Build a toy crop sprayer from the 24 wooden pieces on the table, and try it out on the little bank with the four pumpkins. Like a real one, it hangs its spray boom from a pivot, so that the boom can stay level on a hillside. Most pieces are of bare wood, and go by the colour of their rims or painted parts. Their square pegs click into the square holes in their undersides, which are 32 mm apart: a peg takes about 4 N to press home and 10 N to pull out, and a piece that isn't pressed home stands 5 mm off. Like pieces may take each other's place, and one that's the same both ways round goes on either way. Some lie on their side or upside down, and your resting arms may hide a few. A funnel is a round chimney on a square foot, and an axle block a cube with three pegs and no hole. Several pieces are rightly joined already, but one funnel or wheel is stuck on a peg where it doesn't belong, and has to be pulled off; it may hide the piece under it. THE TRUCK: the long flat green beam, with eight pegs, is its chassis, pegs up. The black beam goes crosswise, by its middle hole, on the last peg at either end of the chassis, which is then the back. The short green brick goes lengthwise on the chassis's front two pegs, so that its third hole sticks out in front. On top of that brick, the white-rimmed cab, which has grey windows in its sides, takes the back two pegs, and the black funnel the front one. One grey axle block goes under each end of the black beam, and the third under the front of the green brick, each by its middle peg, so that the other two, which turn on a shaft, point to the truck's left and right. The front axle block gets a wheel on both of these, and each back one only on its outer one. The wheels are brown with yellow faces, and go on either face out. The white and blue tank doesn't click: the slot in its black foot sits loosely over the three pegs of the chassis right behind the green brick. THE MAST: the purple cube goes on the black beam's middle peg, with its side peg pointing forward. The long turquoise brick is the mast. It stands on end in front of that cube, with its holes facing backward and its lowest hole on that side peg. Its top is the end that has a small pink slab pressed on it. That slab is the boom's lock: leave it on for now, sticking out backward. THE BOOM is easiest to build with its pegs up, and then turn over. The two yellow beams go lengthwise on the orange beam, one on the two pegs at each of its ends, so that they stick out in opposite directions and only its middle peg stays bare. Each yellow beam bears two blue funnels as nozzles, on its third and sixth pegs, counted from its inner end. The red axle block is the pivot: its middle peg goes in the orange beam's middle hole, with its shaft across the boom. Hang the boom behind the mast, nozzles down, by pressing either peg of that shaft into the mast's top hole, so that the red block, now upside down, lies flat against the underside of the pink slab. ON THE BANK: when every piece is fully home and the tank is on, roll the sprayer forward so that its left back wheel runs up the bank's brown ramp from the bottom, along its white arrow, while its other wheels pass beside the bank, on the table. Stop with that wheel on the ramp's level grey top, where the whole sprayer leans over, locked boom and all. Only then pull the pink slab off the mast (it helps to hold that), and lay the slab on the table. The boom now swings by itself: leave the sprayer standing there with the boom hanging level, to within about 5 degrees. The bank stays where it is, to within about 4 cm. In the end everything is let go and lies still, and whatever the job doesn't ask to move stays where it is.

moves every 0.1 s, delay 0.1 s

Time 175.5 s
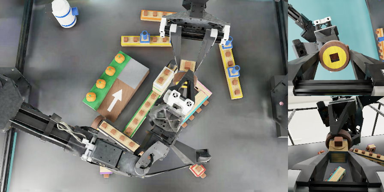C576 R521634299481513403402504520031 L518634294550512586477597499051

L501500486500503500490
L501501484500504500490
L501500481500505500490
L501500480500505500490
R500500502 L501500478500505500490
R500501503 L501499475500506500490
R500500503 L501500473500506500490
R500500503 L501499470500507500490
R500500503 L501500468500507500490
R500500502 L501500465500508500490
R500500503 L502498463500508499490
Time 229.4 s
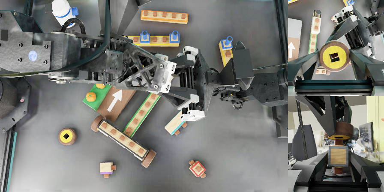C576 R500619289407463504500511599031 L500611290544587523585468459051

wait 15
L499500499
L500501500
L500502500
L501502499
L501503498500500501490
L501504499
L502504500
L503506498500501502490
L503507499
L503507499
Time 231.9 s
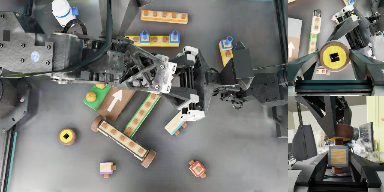C576 R500619289407463504500511599031 L500612290543587523586468460051

L503506499
L503505499
L502505499
L502505499
L503504499
L500500500500500500490
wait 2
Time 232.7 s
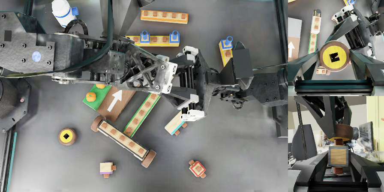C576 R500619289407463504500511599031 L500612289543587523586468459051

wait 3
L498497500
L497492500499500498490
L497492500
L497493500
L497495500500500499490
L498496500
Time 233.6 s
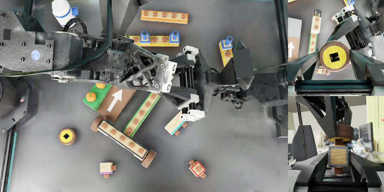C576 R500619289407463504500511599031 L500612290543587523586468460051

R499502500 L499498499
R499502500 L499500499500500501490
L500501500
L500502499
L501503499
L502504499500500501490
L502503499
L501503499
L501502499
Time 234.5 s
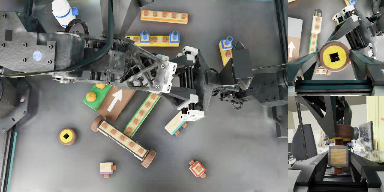C576 R500619289407464504500511599031 L500612290543587523586468460051

L501502499
hold
L501503500
hold
L501501499
L501502499
R501498500 L501502499
hold
L500501500
L500500501
L498495500501504497490
L496490501503508495490
L496490500503506496490
L496492501502503498490
L497493500
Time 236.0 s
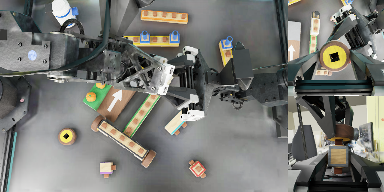C576 R500619289407463504500511599031 L500612290546586522583468454051

L497495500
L498496500
L498498500500500499490
L499499500
L500501500500500501490
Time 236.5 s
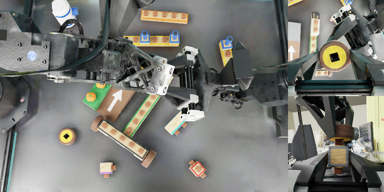C576 R500619289407463504500511599031 L500612290546586522582468453051

L500501499
L500502499
L501502499
L501502499
L501502499
L501502499
L501502499
L501502499
L501502499
L501502499
hold
L501502499
L500501500
L500499500
L500499500
L499497501
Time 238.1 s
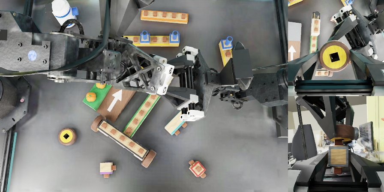C576 R500619289407463504500511599031 L500612290546586523583468454051

L499496501
L498495499
L498495499
R499502500 L500496499
R499502500 L499496499
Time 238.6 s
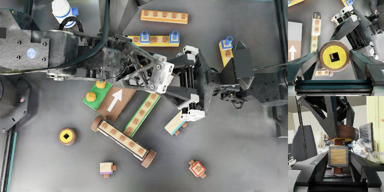C576 R500618289407463504500511599031 L500612291545586523583468454051

R499502501 L499496499
R499502500 L499497499
R499502500 L500496499
R499502500 L499496499
L500496499
L500496499
R499502501 L500497500
L500498501
R499502500 L500498501
L500498501
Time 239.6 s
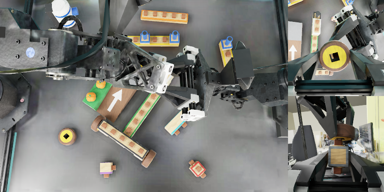C576 R500619289407463504500511599031 L499611290545586522583469454051

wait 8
L498499499
L498499498
L494498492
L490498485
L486498480
L485500478
L488501483
L491503489
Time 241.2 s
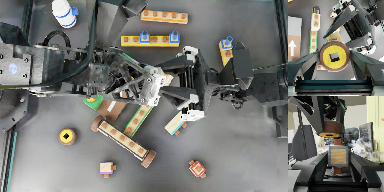C576 R500619289407463504500511599031 L496610284546586522583468454051

L494503494
L495503497
L496502498
L497503499
L497502499
L497503498
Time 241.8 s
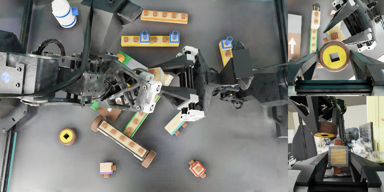C576 R500619289407463504500511599031 L495610283546586523583468453051

L498501498
L498501499
hold
hold
hold
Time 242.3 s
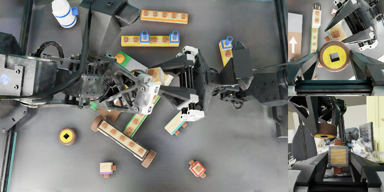C576 R500619289407463504500511599031 L494610282545586523583469453051

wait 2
L502500502
L503499504
L508498512500498499490
L513497519499497498490
L516499522499497498490
L517504519499497499490
L513507511
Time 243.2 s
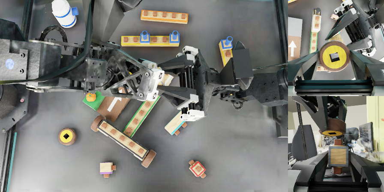C576 R500619289407463504500511599031 L496609288546585523583467456051

L510506505
L507505502
L506504502
L505503502
L505504502
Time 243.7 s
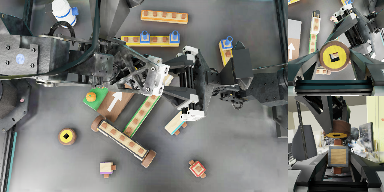C576 R500619289407463504500511599031 L498610289547585523583466457051

L506504503
L504502502
L503500502
hold
hold
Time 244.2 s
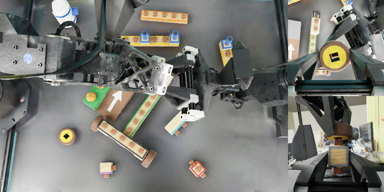C576 R500619289407463504500511599031 L499611289546586523584467457051

hold
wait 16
L499500501501500501490
L499501500
L500502499
L501502500
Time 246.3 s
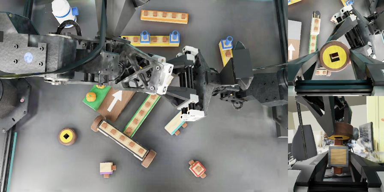C576 R500619289407463504500511599031 L499611290546586523584467457051

L501503500
L501504500501500501490
L501506499
L502507499
L501506499500500502490
L501506499
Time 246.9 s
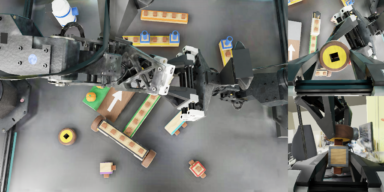C576 R500619289407463504500511599031 L500612290545586524584468456051

L501505499
L500502499
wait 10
L501504500500499501490
R501498500500500501490 L502507500
R501496501500500502490 L502509499500498502490
R501493501500500503490 L502511498
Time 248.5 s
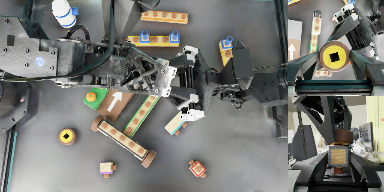C576 R500619289407463504500511599031 L500614289544587524585469457051

R501490501500500504490 L501511497
R501487502500500505490 L500513496500500503490
R501487501500500505490 L500513496500501503490
R501485502500500505490 L501516495501500506490
R501481502500500506490 L500519494501500508490
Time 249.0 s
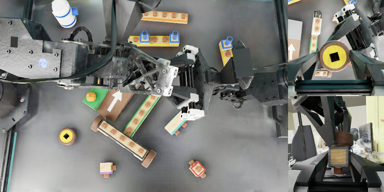C576 R500619290407462504500511599031 L501614290543587525586470458051

R501481502500501507490 L501519493501501508490
R501480503500501507490 L500518494501501503490
R501482502500500506490 L500517494501501498490
R501482501500500506490 L500517494497502500490
R501481502500501506490 L500518494494503504490
